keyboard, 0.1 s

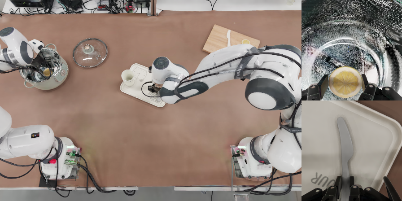R 40 1028 428, 0 100 1, 100 0 1, 17. L -670 1002 571, -1 100 -1, 97 2 26, 59. Camera 1048, -1 94 35, 100 1 0

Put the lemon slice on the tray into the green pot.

R> x17 L> x41
